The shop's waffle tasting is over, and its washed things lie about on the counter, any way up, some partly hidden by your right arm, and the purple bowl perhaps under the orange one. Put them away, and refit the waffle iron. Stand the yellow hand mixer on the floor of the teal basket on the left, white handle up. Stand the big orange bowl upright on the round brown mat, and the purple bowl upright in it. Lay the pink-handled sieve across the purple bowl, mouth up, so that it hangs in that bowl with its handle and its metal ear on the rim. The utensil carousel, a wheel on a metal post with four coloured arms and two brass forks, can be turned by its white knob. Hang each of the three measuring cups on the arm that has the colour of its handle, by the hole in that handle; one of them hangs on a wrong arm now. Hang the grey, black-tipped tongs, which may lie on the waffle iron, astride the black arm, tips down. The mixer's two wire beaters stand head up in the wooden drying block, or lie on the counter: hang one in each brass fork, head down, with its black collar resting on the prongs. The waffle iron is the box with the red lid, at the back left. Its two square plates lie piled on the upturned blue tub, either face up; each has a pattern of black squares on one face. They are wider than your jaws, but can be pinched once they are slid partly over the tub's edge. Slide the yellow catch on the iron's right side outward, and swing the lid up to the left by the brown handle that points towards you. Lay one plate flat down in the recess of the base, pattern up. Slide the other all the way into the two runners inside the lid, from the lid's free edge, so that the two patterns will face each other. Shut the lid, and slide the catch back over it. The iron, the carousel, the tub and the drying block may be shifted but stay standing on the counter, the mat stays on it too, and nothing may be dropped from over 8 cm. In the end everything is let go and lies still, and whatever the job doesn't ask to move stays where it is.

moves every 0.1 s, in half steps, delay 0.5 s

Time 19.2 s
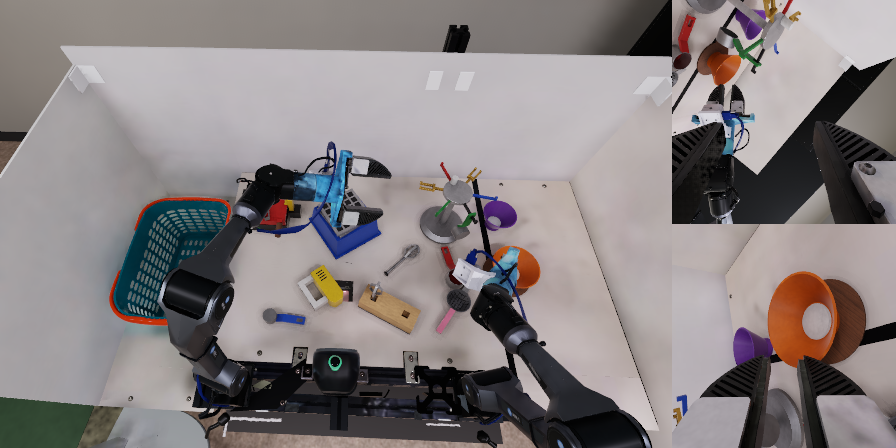C559 R604706340548562562475577441025 L525659362596525513513420559074

R508510563516494561505
R509512551512494561500
R509514543512494561500
R501522550509494545500
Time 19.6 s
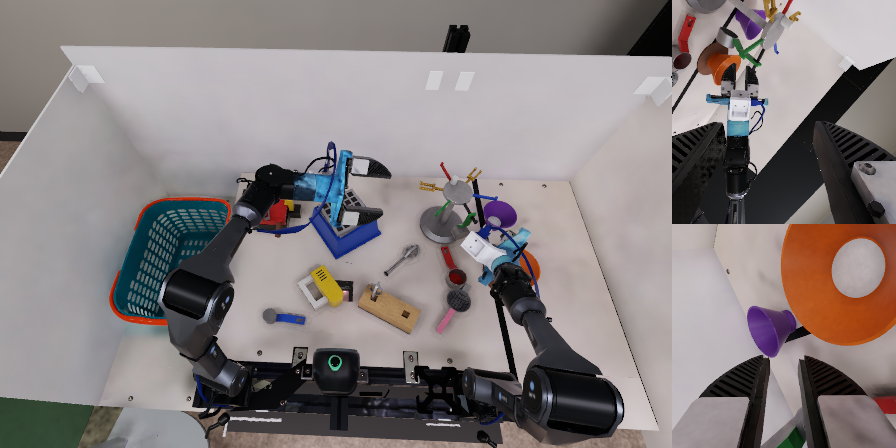C559 R604708357529563572451574454025 L525659362596525513513420559074

R494530560508494529500
R493514550507496514500
R494496534510496507500
R493482524510496505500
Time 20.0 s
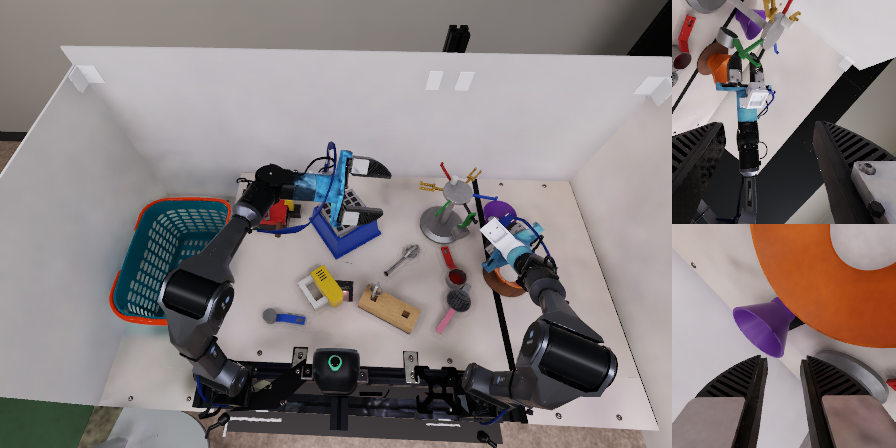C559 R607711366508565576429557459030 L525659362596525513513420559074

R493480520510496503500
R493480518508496502500
R493480518508496502500
R493484514506496502500
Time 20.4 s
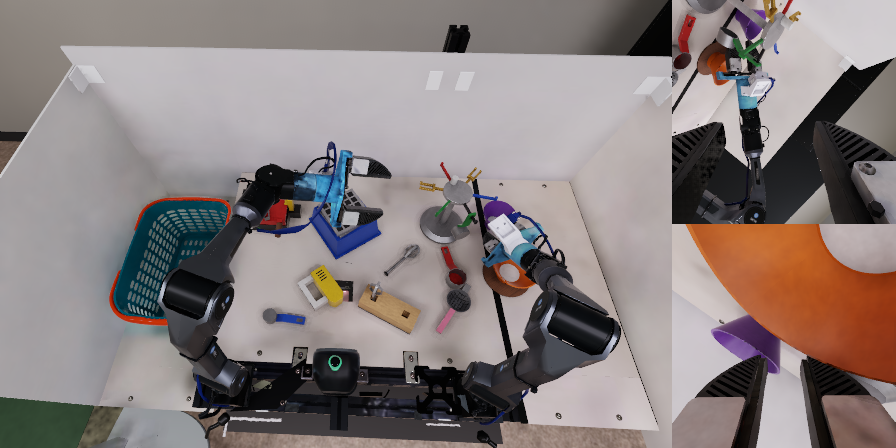C559 R608718371498565576421545459030 L525659362596525513513420559074

R496492508
R498496504
hold
hold
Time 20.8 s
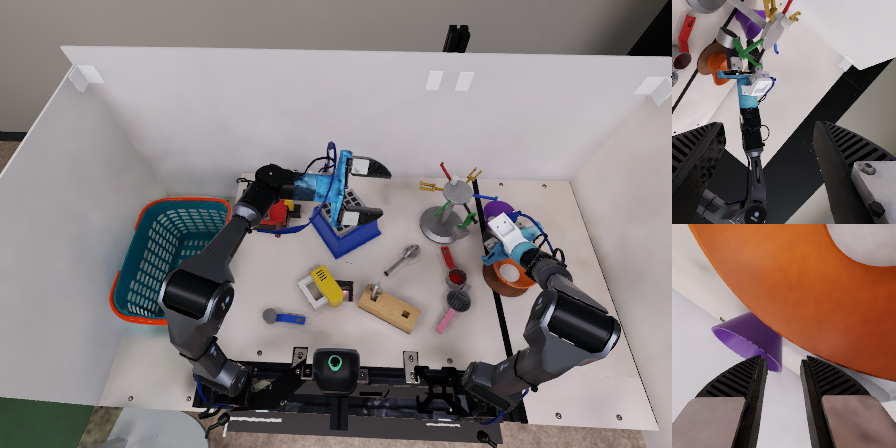C559 R608717372497564577421545459030 L525659362596525513513420559074

hold
hold
R501512516
R500522532
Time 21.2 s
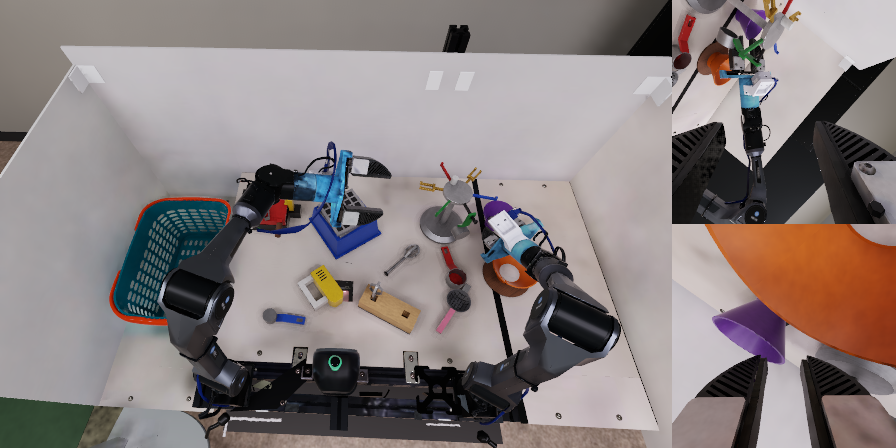C559 R607716374495562578421545459030 L525659362596525513513420559074

R500528538
R502528536
R504522526
R507516518
R507510508
R508506502
R508504501500504498470
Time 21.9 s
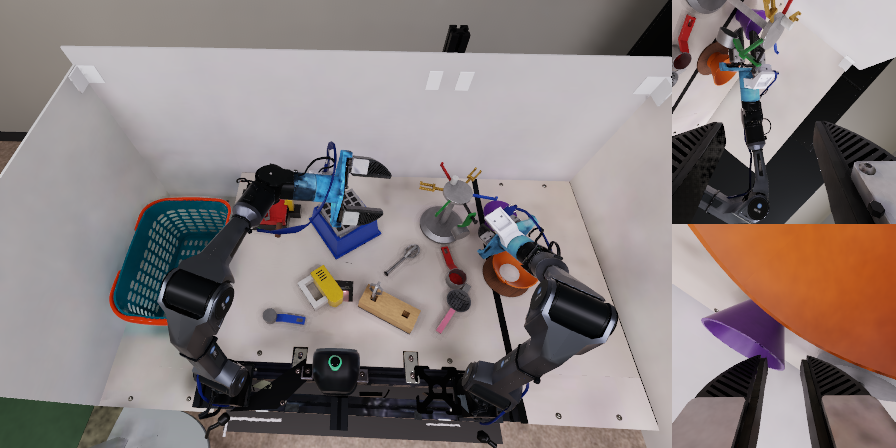C559 R606719379494562578421544458030 L525659362596525513513420559074

R506502498500504498470
R506504498498502498484
R504506496498502500495
R500502496498500500495
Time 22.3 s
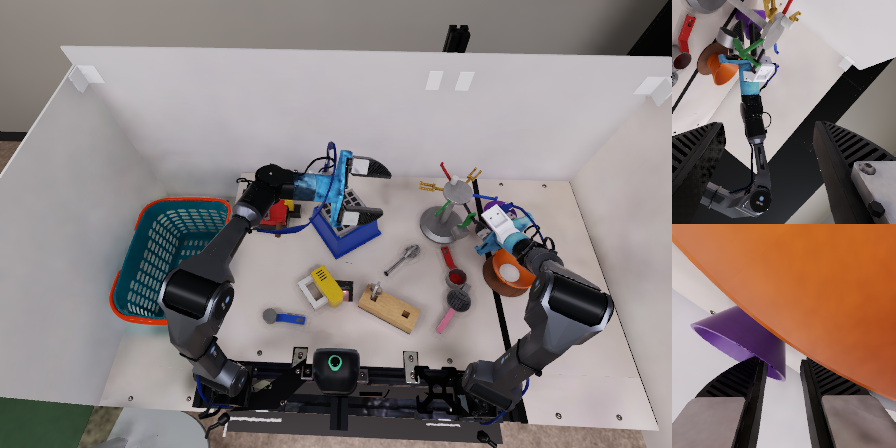C559 R606721382494562578421545458030 L525659362596525513513420559074

R500502496498500500495
R500484496
R500466496
R502452498
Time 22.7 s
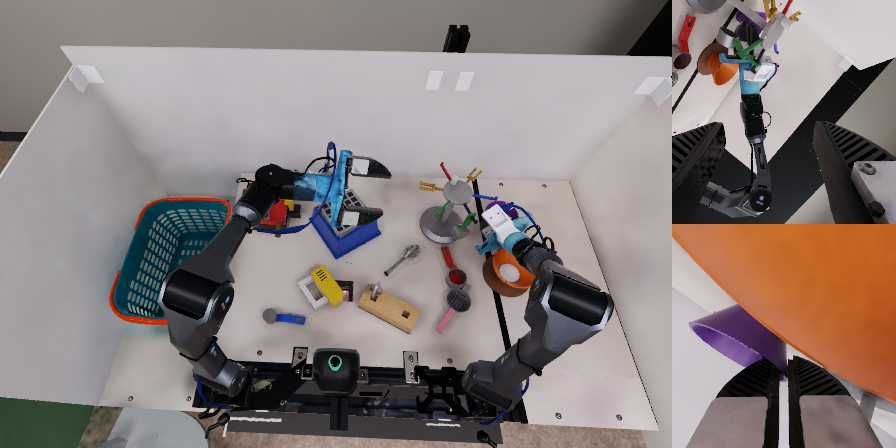C559 R607721382495562579421545460005 L525659362596525513513420559074

R504438502
R504450504
R504468504
R502482504
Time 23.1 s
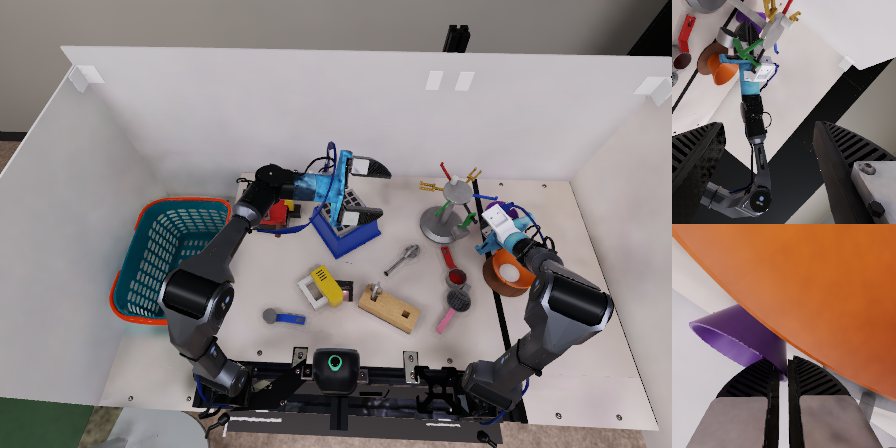C559 R607721382495563578420544459005 L525659362596525513513420559074

R502484504
R504484504
R504484504
R502484504
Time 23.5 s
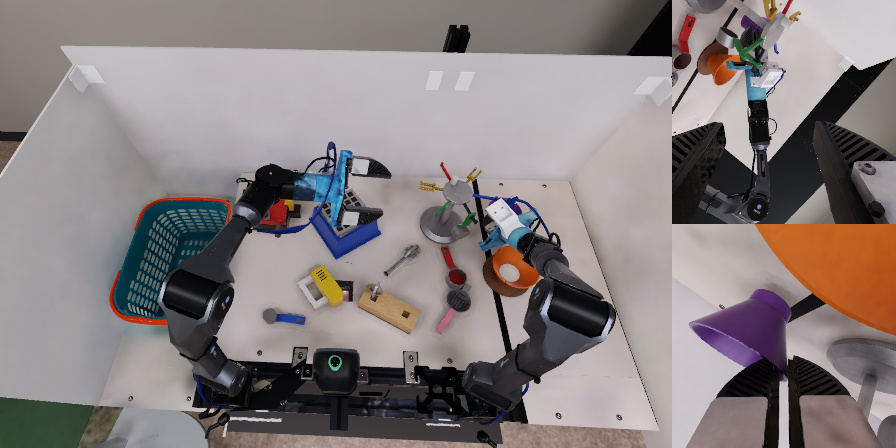C559 R606715381495563577420544459005 L525659362596525513513420559074

R502488502
R502494500
hold
hold
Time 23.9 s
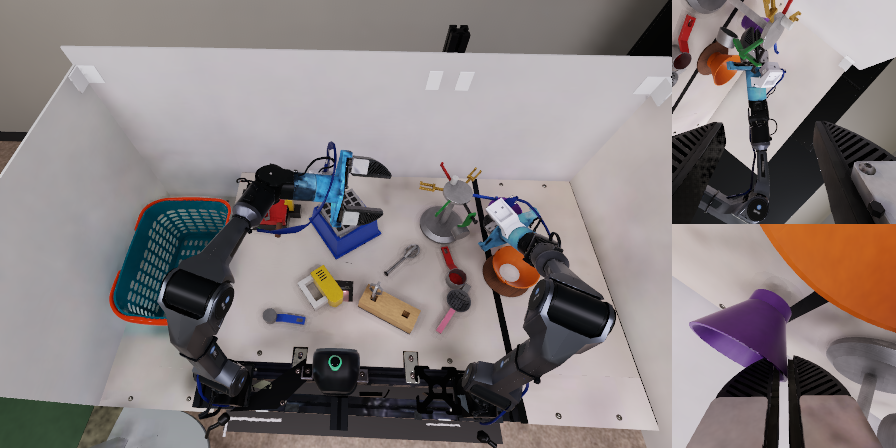C559 R606715381495563577420544458005 L525659362596525513513420559074

hold
hold
hold
hold
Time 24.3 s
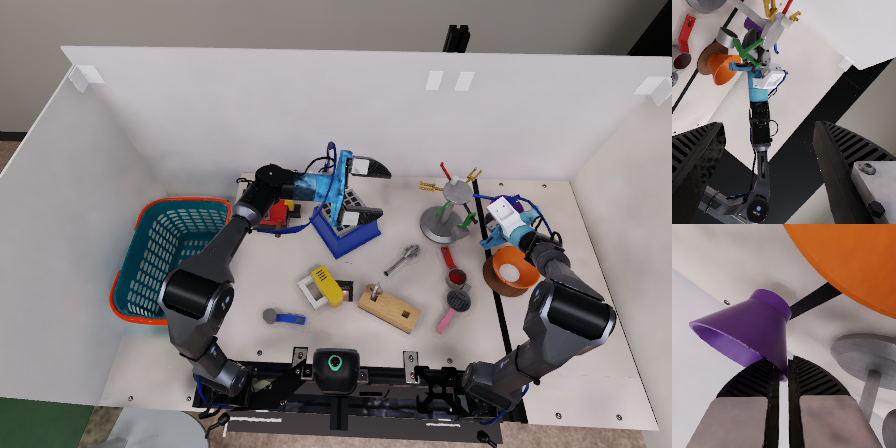C559 R607713382495563578421545459005 L525659362596525513513420559074

hold
hold
R489478483502514506495
R478454467503526512495
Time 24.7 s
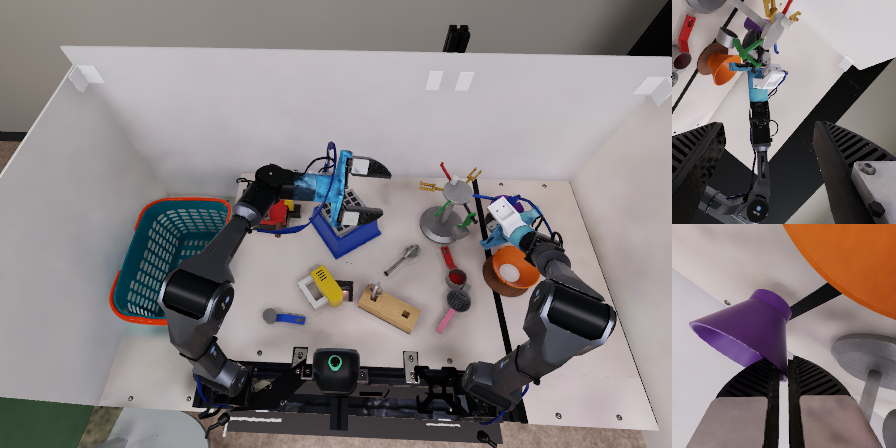C559 R607713382495562578421545459005 L525659362596525513513420559074

R479446451505540514495
R481450445507548514495
R498466440505554510495
R510476439505558508495
R520492431502558504495
R525504425498558502495
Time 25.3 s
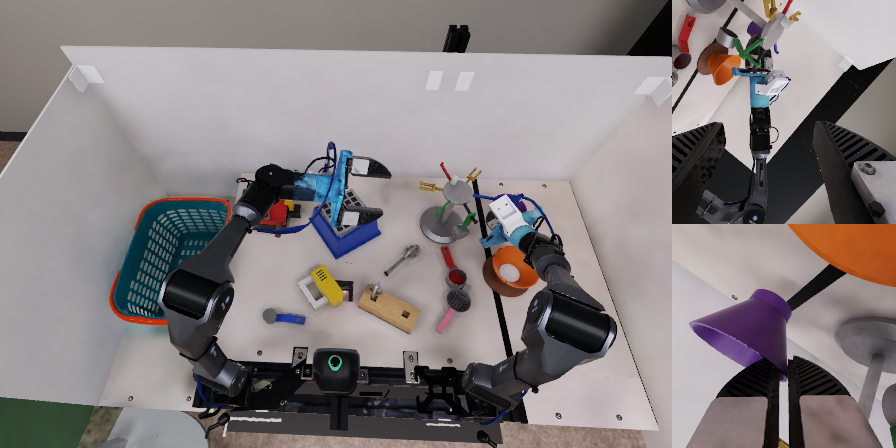C559 R605707380499560580416543467005 L525659362596525513513420559074

R526520413490556499495
R526530403484554499495
R524536401480548499495
R520538403478540499495
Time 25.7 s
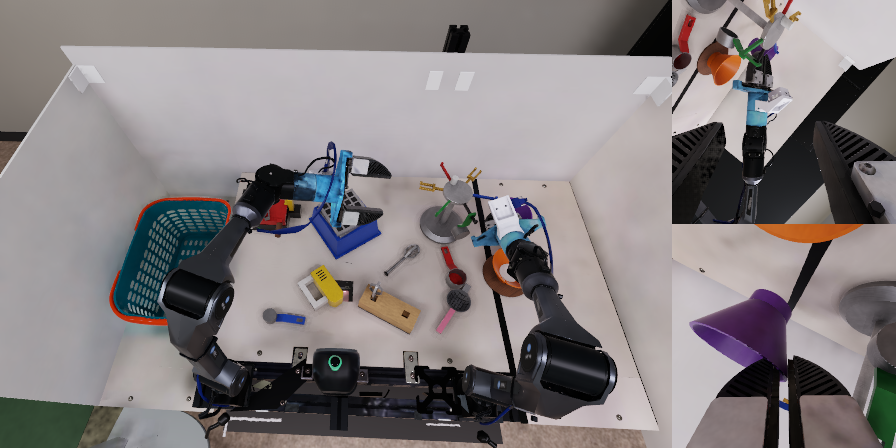C559 R602698372518556581409541492005 L525659362596525513513420559074

R514530433482526497495
R511524459486514497495
R507516478490506497495
R505514484492502498495
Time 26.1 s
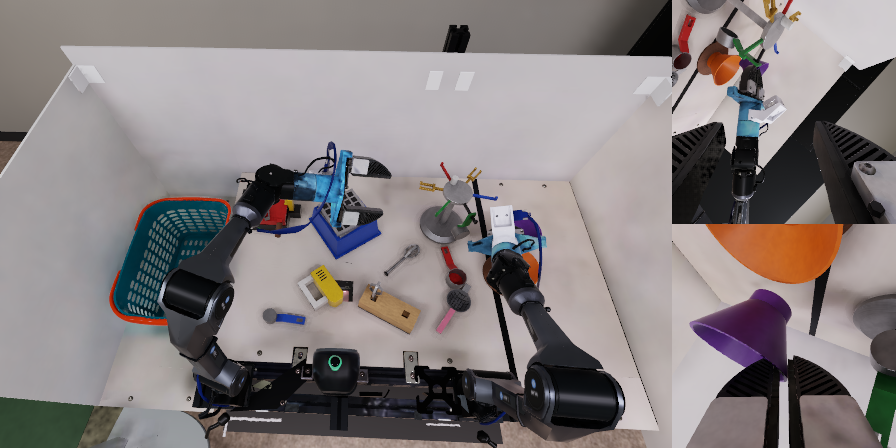C559 R605698361540558572410541517005 L525659362596525513513420559074

R505512486494502498495
R505512486494502496495
R505510488
R502508492
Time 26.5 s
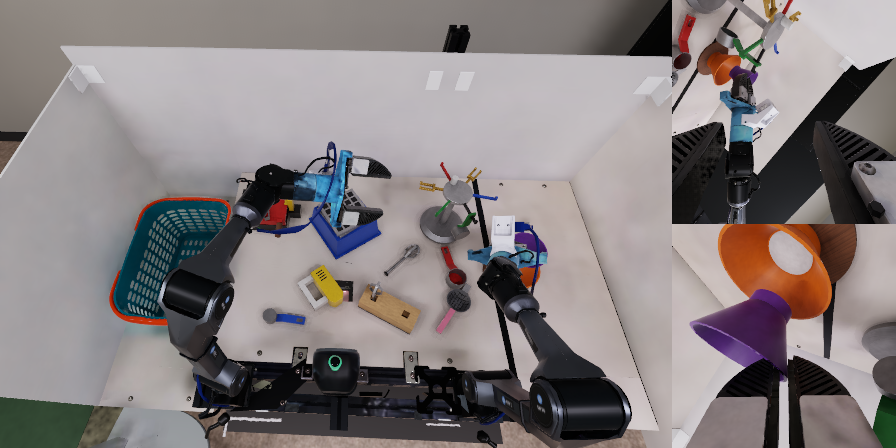C559 R606701353548562562413542526005 L525659362596525513513420559074

R502502496
hold
hold
hold
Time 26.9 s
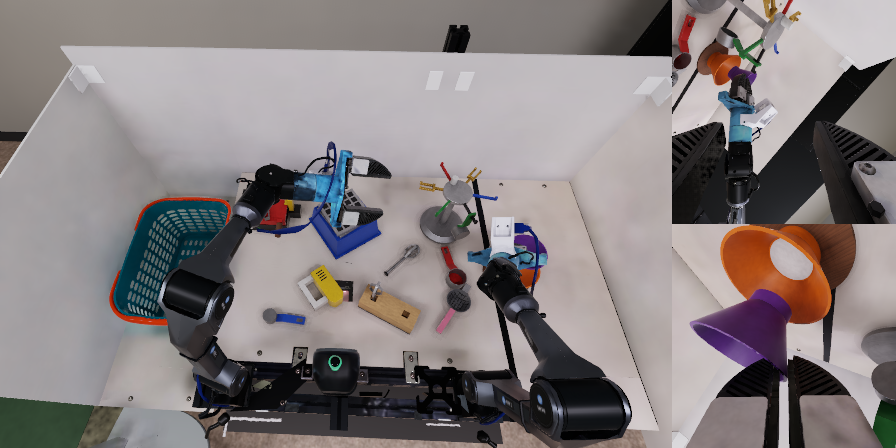C559 R607702352549563561413543526005 L525659362596525513513420559074

hold
R500520500
R502540500500502502495
R502552500
R498558502498500504495
R496546506
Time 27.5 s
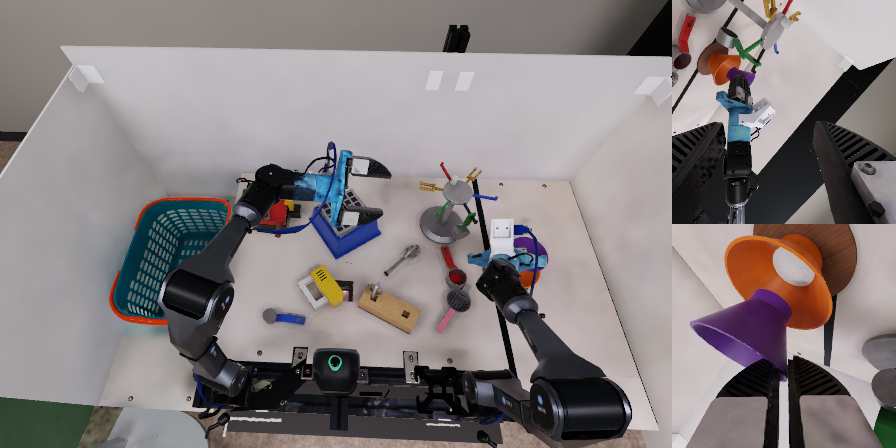C559 R607702351550563560414544526005 L525659362596525513513420559074

R496534504
R498526504
R498524504
R498518502
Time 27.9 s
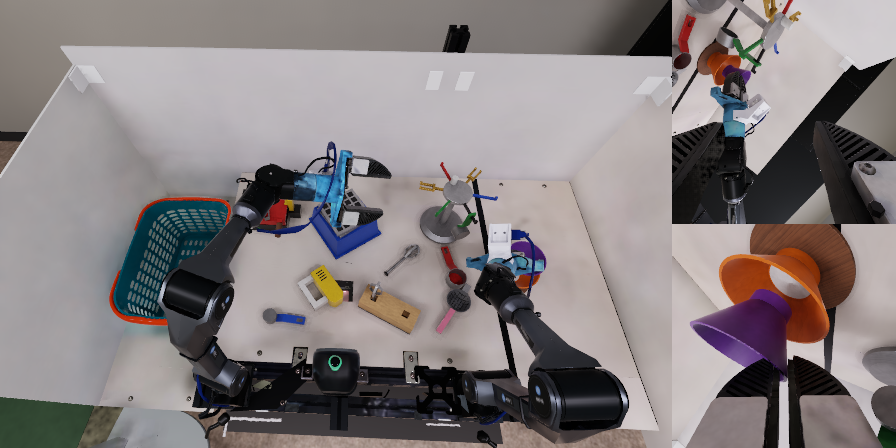C559 R608708350551563559415545526005 L525659362596525513513420559074

R498512500
R498508500
R498508500
R498508500
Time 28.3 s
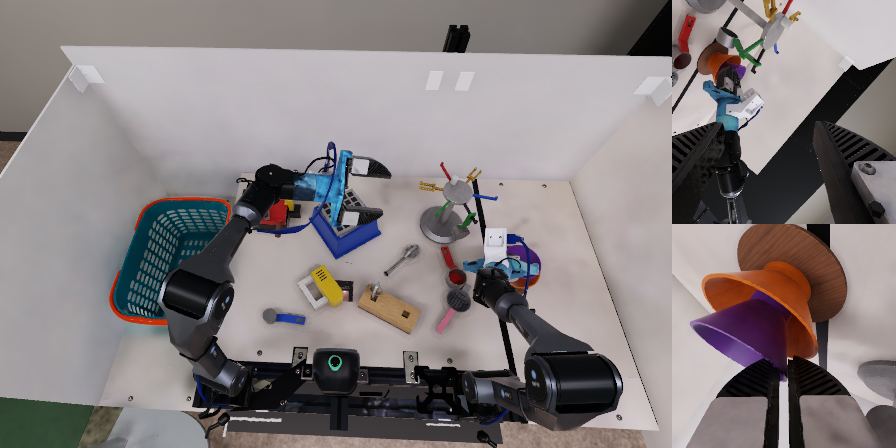C559 R607713351551563559414544526005 L525659362596525513513420559074

R498508500
R500506500
hold
hold
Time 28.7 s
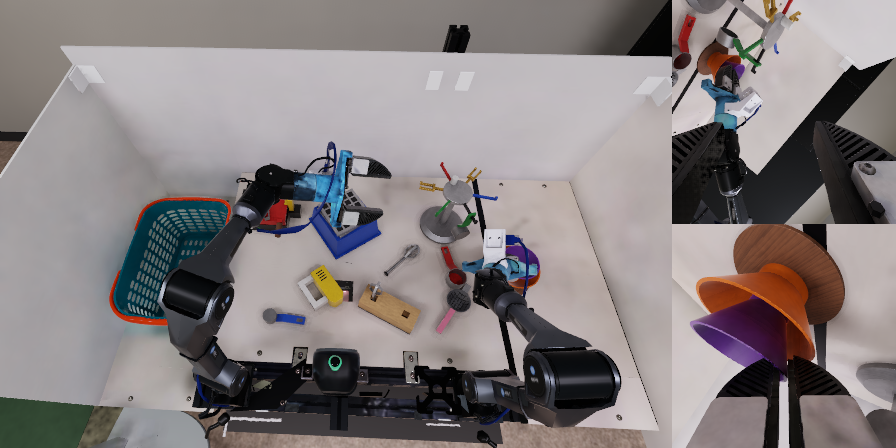C559 R607714351550563559414544526005 L525659362596525513513420559074

hold
hold
R500500500500500500515
R500500500500500500515
R484476495500500500511
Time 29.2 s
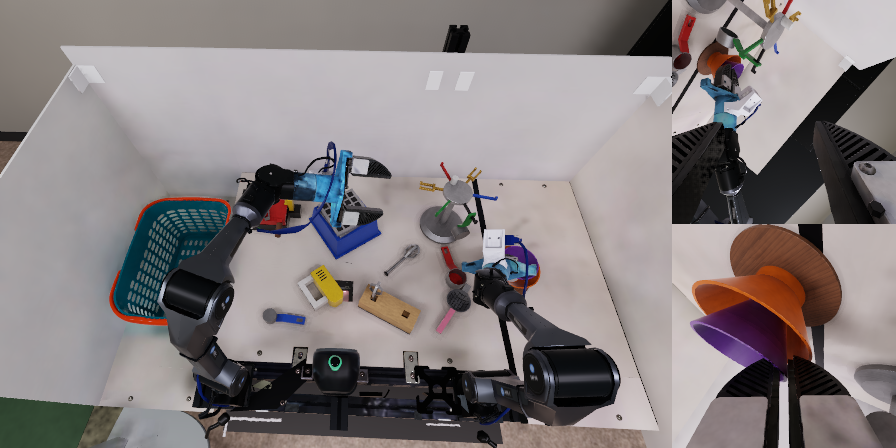C559 R607715351550564559414544525005 L525659362596525513513420559074

R469454490
R447456477501508512500
R434468468502516524500
R423496451502526538506
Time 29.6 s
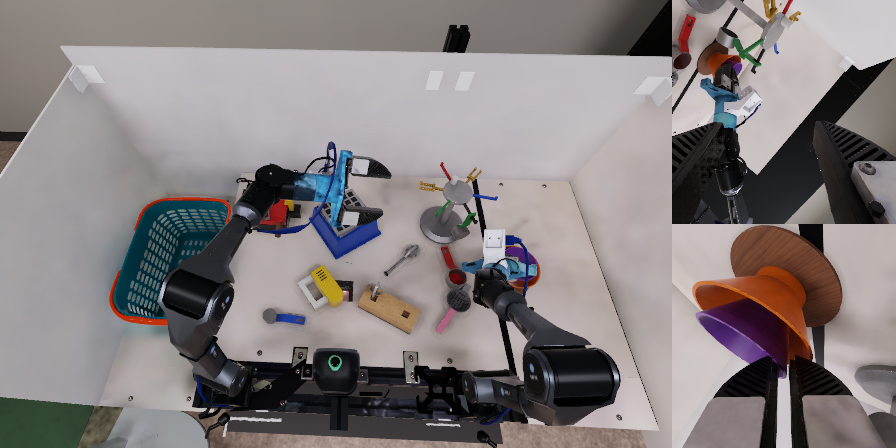C559 R607715351550564559414544525017 L525659362596525513513420559074

R418518439499532546506
R411532424495536550510
R405538416491538552507
R404538406485538549510
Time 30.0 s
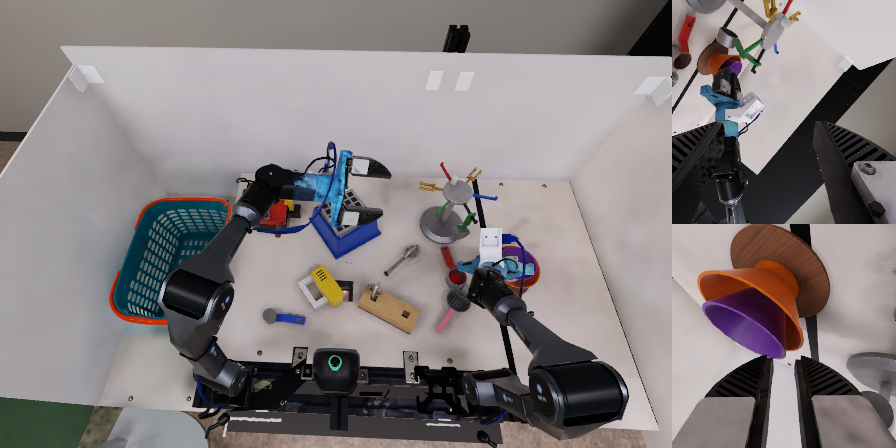C559 R600709348548566558412540528019 L525659362596525513513420559074

R402538398481536549507
R407534390475534545506
R409530384471530540500
R425522393472524532500
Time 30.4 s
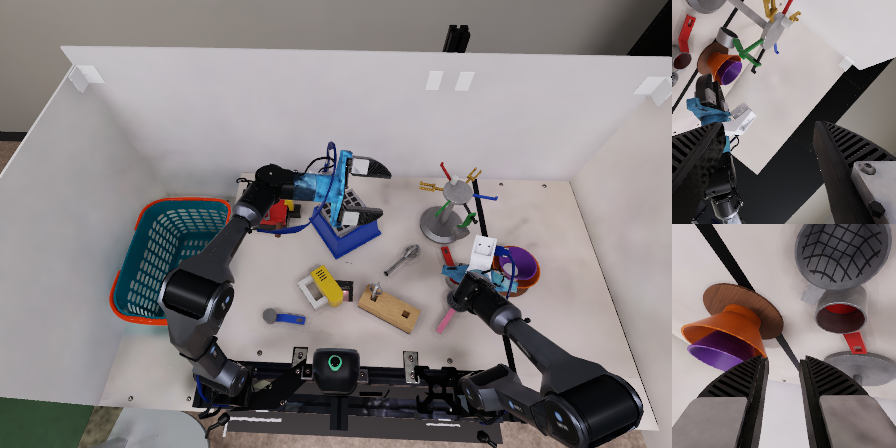C559 R588713339541577550411521540029 L525659362596525513513420559074

R438516404474520526500
R462508437483514517500
R482504467491508509500
R493500484496502504500
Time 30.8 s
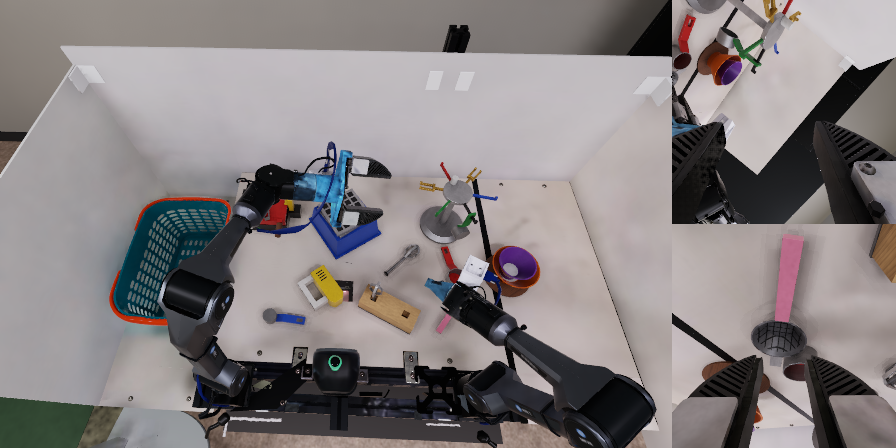C559 R573718323528590534417505555039 L525659362596525513513420559074

R497500490
R497500490
R497500490
R499500492
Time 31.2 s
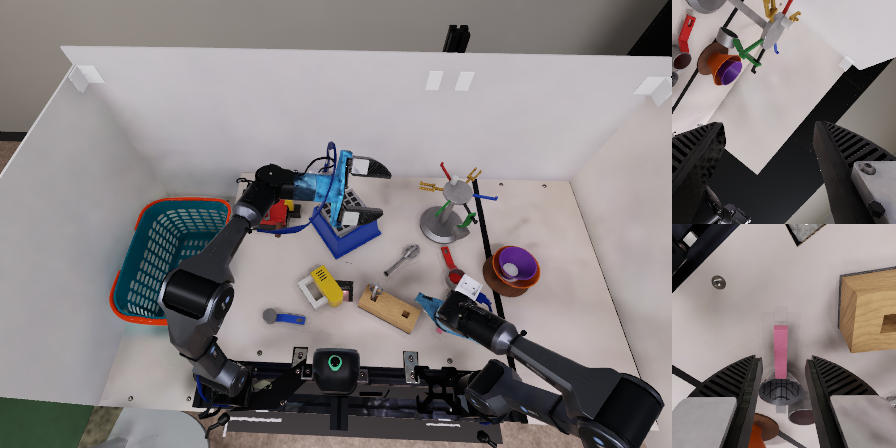C559 R565721311519596521422501563039 L525659362596525513513420559074

R498500494
hold
hold
hold
hold
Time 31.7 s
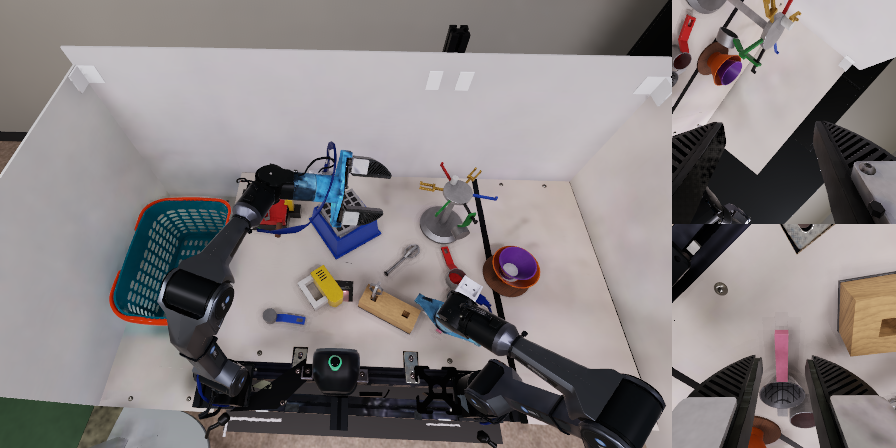C559 R564721310518596520423501564039 L525659362596525513513420559074

R504520504500502502500
R510538507
R507546510
R503546514
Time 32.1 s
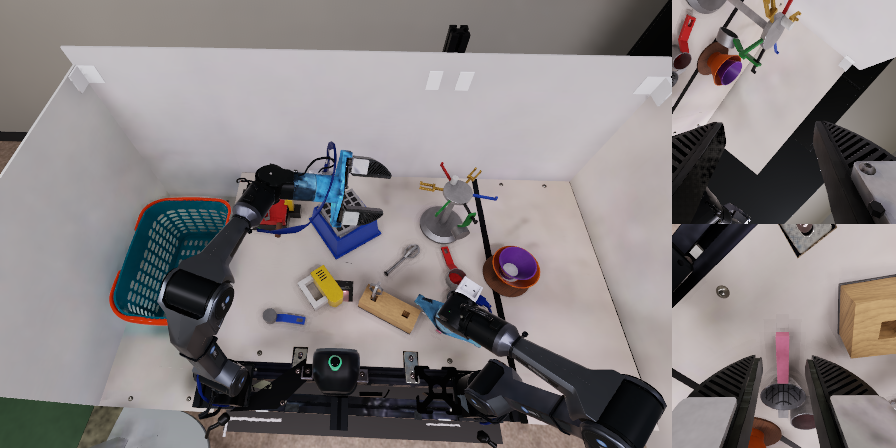C559 R564721310518596520423501564039 L525659362596525513513420559074

R501536516
R503528516
R501516514
R501508512
R501504510504498500461
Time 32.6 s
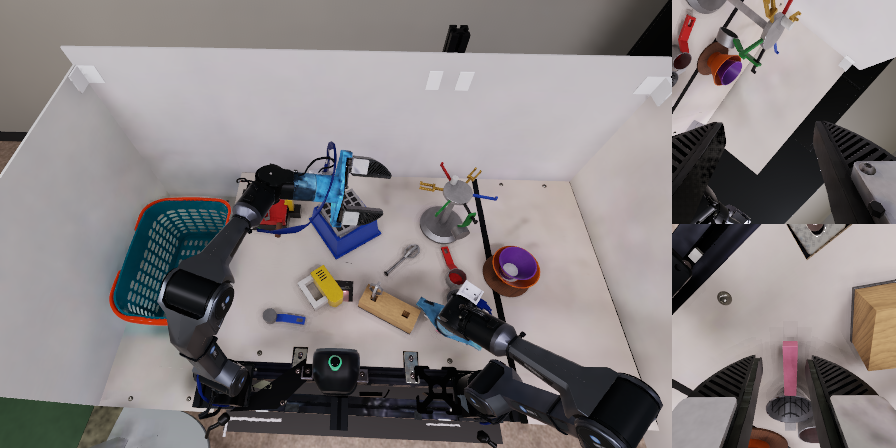C559 R566726309518597518424502565039 L525659362596525513513420559074

R501502510504500500460
R501502508504500500475
R501502510504500500487
R501502508502498500487
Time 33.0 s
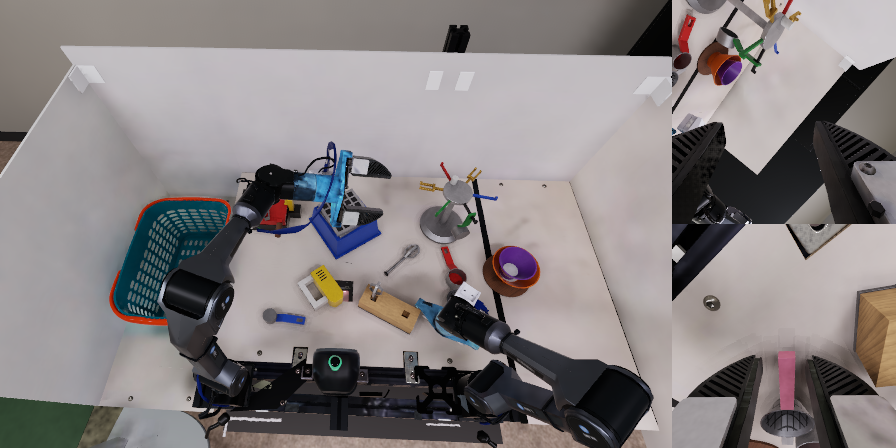C559 R566730310517597518424501565039 L525659362596525513513420559074

R500500506502498500487
R500482502
R500462500
R498448502
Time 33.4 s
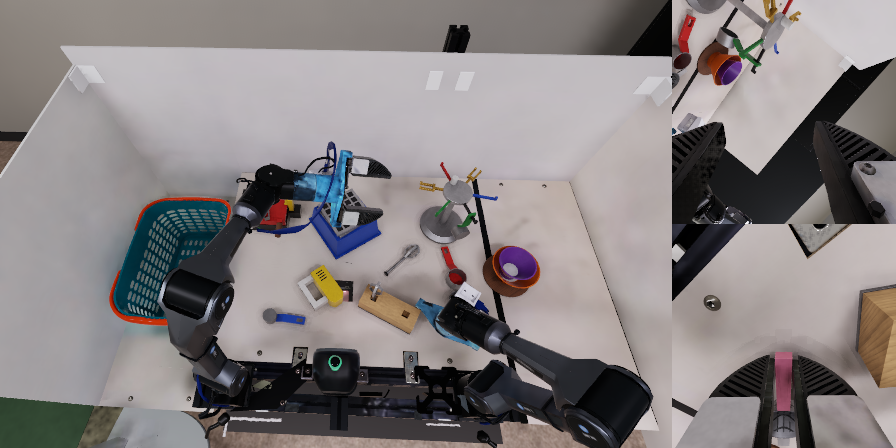C559 R566730310517597519424501565013 L525659362596525513513420559074

R496442500
R496460498
R496478496
R494488496
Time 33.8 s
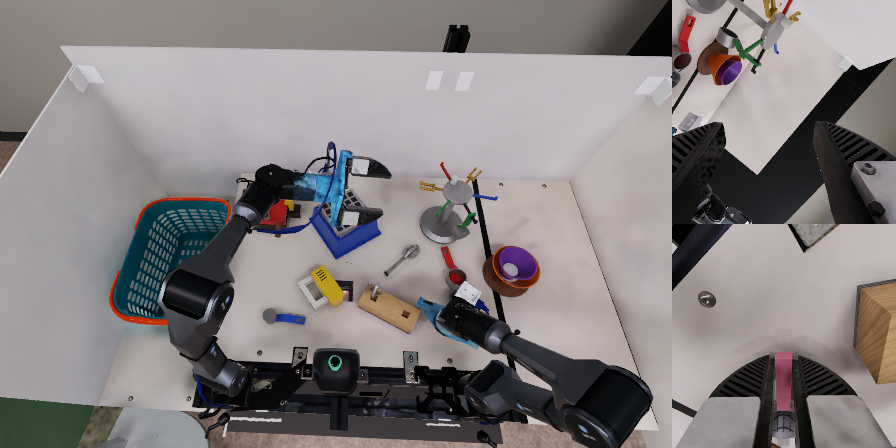C559 R567730311517597520424500565013 L525659362596525513513420559074

R494490498
R494490500
R492490499
R494492500
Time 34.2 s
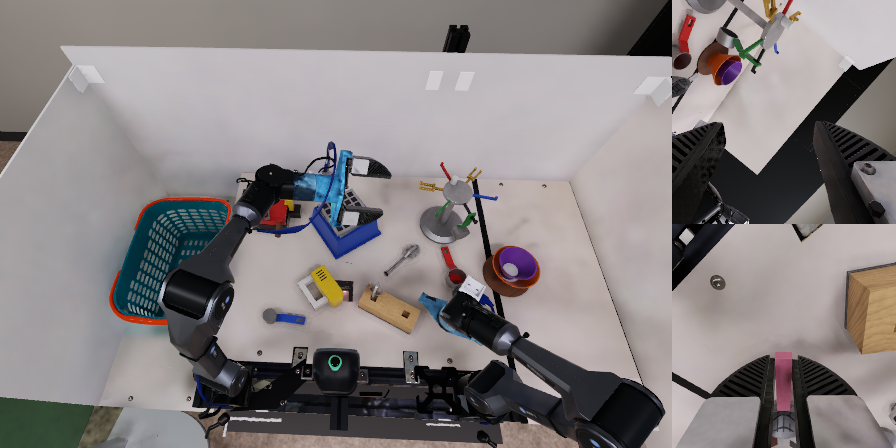C559 R567723311517596521423500564013 L525659362596525513513420559074

R496496498
hold
hold
hold
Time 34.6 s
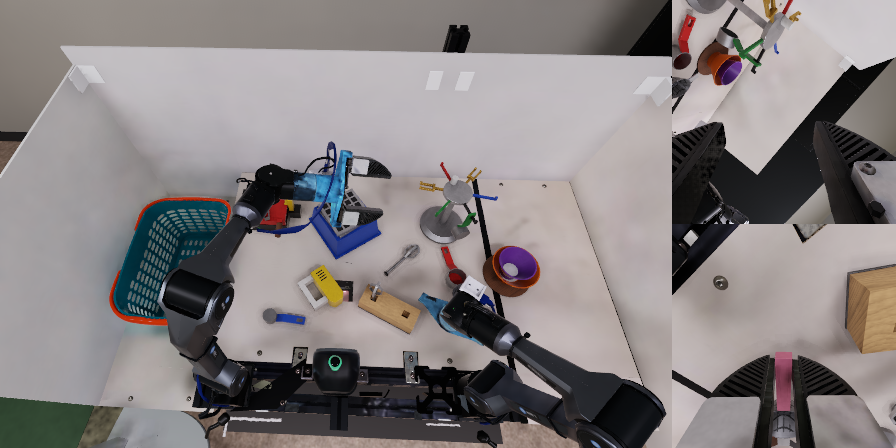C559 R567722311517596520423500564013 L525659362596525513513420559074

hold
R515480515502502502490
R530458528504506504490
R548444537504506502490
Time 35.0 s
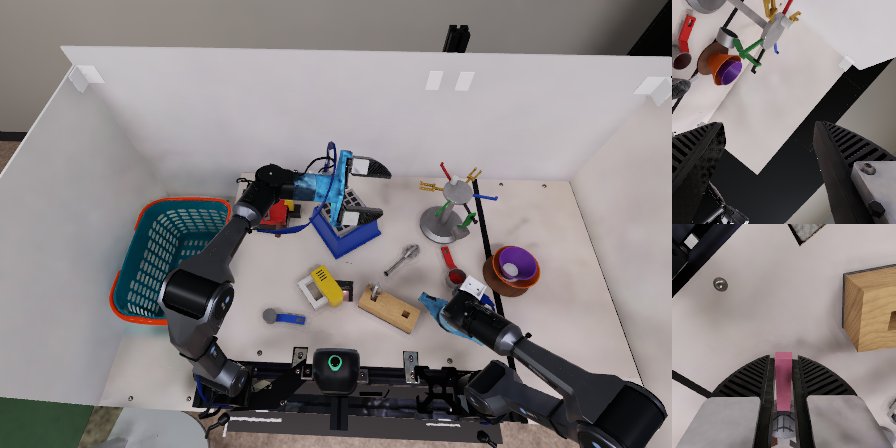C559 R566722311517597520424500565013 L525659362596525513513420559074

R556440540504506502490
R564444540504504500490
R568448540502504498490
R575460545500504498490
R581470549498506496490
R587488552494506496490
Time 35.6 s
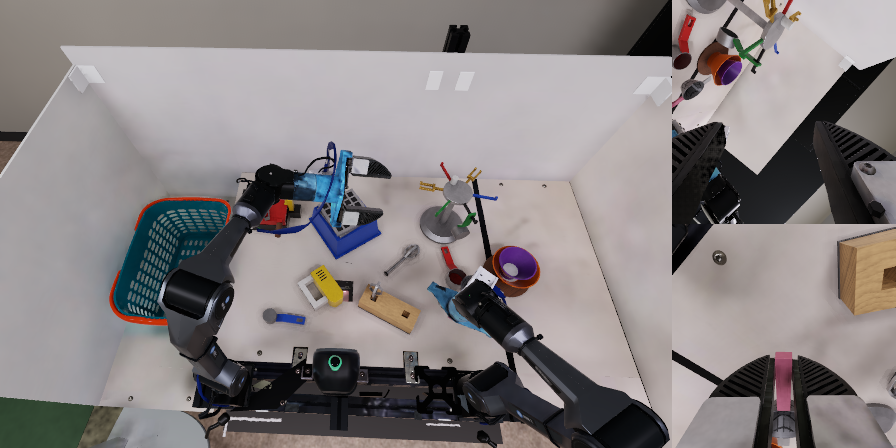C559 R571715316515596522426497567013 L525659362596525513513420559074

R591500556492506498490
R585506549494504498490
R577508543
R548506529
